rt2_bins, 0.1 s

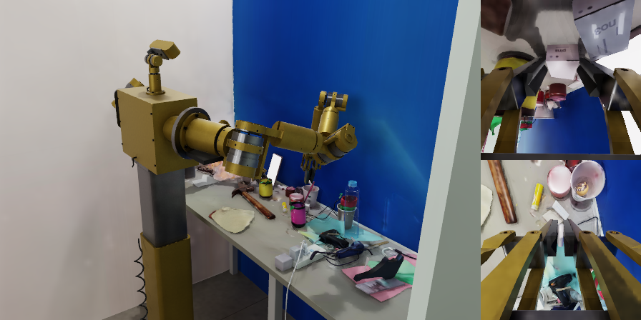R 523 -228 173, 7 19 -98, 94 -35 0, 8. L 561 94 20, 30 -58 -76, 89 45 1, 44. Camera -727 -1442 890, 55 76 -34, 81 -59 0

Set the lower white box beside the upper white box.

0 132 134 123 127 128 126 255 127 129 135 128 128 128 121
